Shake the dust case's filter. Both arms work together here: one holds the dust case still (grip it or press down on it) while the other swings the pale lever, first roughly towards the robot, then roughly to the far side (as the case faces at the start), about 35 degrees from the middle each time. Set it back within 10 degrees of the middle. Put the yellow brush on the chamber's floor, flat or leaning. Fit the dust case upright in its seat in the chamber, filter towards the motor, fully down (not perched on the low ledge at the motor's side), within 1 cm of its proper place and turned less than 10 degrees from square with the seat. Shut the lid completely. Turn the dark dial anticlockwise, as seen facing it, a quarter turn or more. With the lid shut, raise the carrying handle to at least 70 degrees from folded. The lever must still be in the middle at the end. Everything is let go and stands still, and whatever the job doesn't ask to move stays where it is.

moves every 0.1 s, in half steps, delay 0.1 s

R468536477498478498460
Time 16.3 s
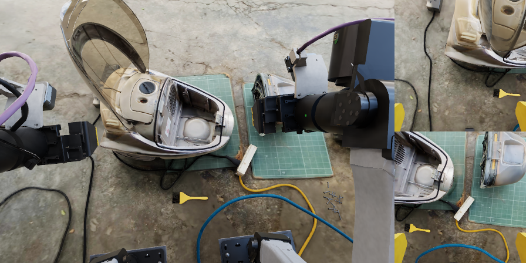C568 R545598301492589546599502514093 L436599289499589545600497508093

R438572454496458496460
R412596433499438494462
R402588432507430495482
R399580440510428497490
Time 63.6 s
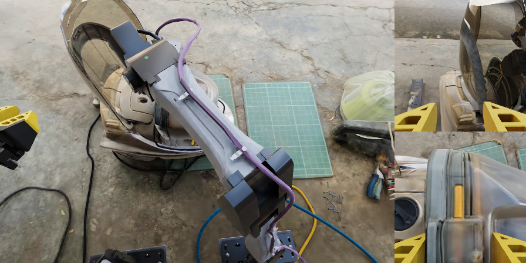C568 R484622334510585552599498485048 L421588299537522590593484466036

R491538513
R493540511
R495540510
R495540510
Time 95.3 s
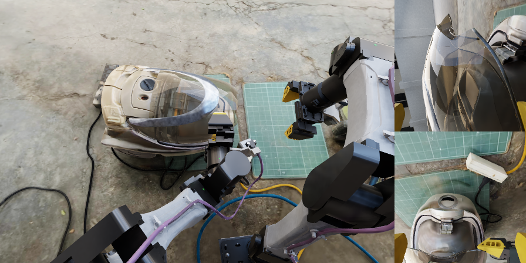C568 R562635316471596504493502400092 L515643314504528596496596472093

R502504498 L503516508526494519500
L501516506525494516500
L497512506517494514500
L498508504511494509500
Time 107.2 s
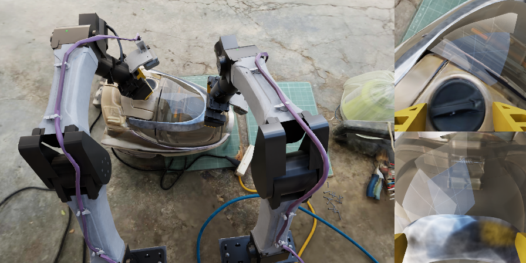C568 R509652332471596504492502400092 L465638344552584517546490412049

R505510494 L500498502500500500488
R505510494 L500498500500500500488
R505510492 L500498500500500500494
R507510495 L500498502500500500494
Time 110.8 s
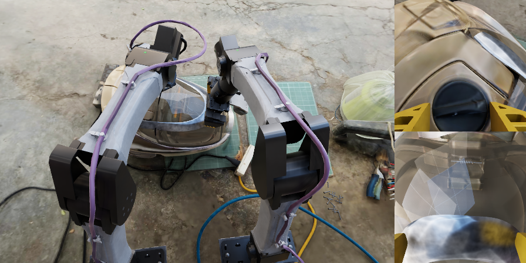C568 R509652332471595505492502400092 L464638345461582542583512554046

R507512495 L499498492508458517500
R507512495 L499498492508462517500
R507512495 L499498492508466519500
R507512493 L499498492508468519500
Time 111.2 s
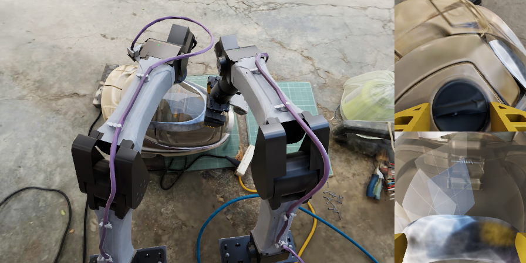C568 R509652332471595505492502400092 L464638345448578535569513571046

R505514492 L499498492504478517500
R507514493 L499498492503488514500
R507512493 L501498494501496512500
R507512495 L500498496501500510500
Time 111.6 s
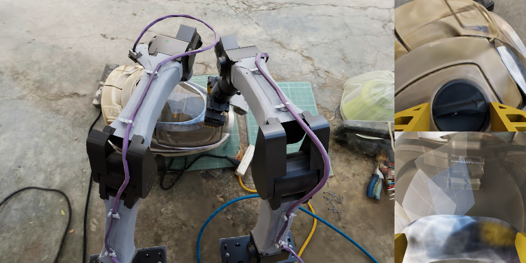C568 R509652332471595505492502400092 L463638345442575531560513579046

R505512494 L500498496499500510500
R505512494 L502498496499500508500
R505512494 L500498496499502508500
R507512495 L500498496497502508500
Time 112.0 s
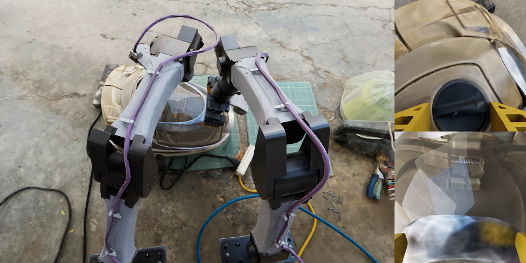C568 R509652332471595505492502400092 L463638345440574531558513580046

R507514495 L500498496497504506500
R507514493 L500498496497504506500
R507514493 L500498496496504504500
R507514493 L500498496496504504500
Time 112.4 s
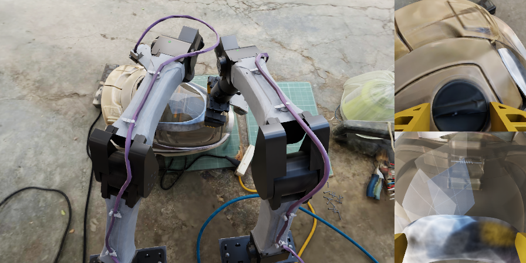C568 R509652332471595505492502400092 L463638345440573531558513581046

R507514493 L500496496496504504517
R505514494 L500494496496504504517
R507514495 L499480490498500502512
R507512495 L485466485500494496500
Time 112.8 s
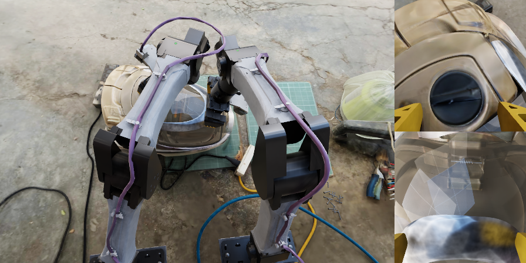C568 R509652332471595505492502400092 L466637345438572533561517577061

R505512494 L482454478501494492500
R505512494 L480444474505494490500
R507512495 L472438473504506480500
R507512495 L465432468503518470500
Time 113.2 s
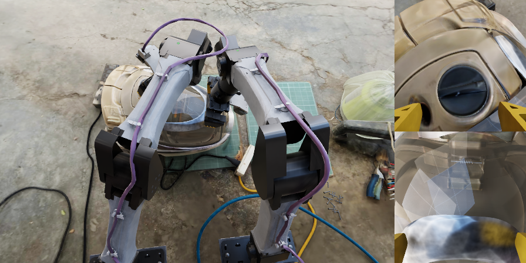C568 R509652332471595505492502400092 L466636342437572531562522575062

R507512495 L458434474506532456500
R507512495 L457436492512540443500
R505512494 L453446505512546435500
R505512494 L464454515513552433500
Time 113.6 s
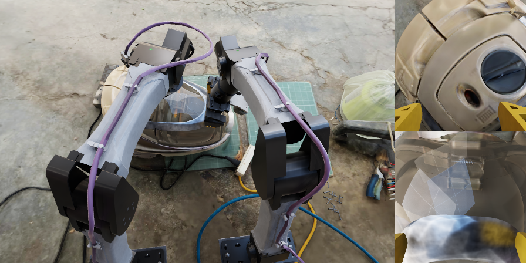C568 R509652332471595505492502400092 L460630332452582532576520562062

R507512495 L476460516511558433500
R507512495 L485458513513564433500
R505514494 L487452509513566431500
R507514493 L485446505515566431500
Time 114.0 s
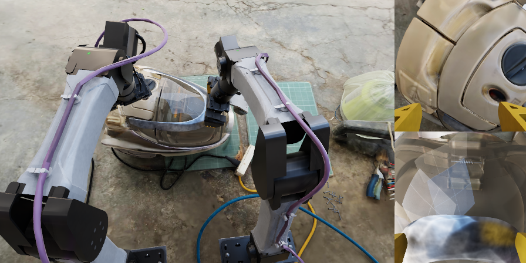C568 R509652332471595505492502400092 L452630329488594533592498539062

R507514495 L488440499515566431500
R507514495 L491432493515566431500
R507514493 L504440498515548445500
R507514495 L514462501512532459500
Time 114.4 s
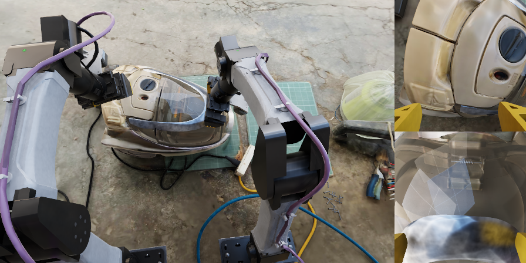C568 R509652332471595505492502400092 L446625328516593534596477516062

R507514495 L520478500509516471500
R507514493 L518474506510508475500
R507514493 L509470511512502479500
R507514493 L507470513512498479500
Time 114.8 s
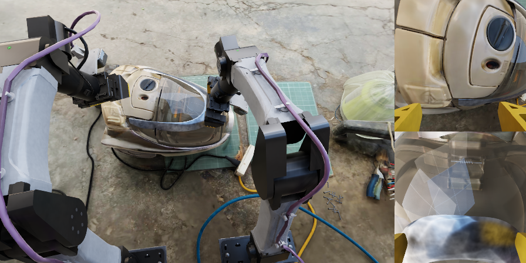C568 R509652332471595505492502400092 L447625327527591530595470506062

R507514495 L507472513512498483500
R505512494 L503478510510498485500
R507512495 L503482508507498489500
R507512495 L503486506505498492500
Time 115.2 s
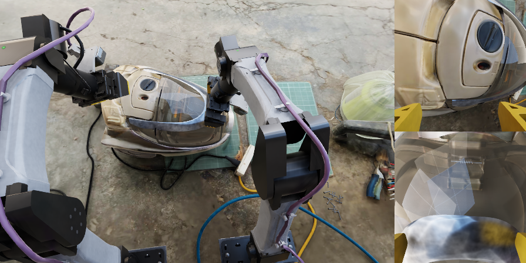C568 R509652332471595505492502400092 L448623327532589533593464505062

R505512494 L504490504
R505512494 L502496502
R507512495
R507512495
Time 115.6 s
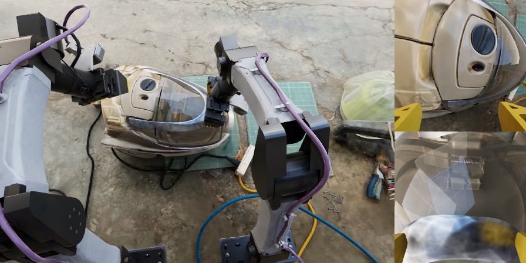C568 R509652332471595505492502400092 L449621328535587534592462504062

R507512495
R505514494 L501514508500498502494
R505514492 L507530515500498502494
R507514493 L510544521
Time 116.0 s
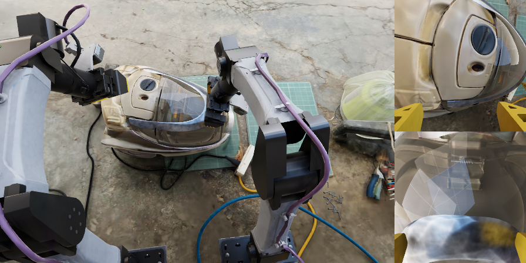C568 R509652332471595505492502400092 L449621329535587535592461505057

R507514495 L512558525
R507514493 L513562527
R507514495 L515560530
R507514495 L512558525
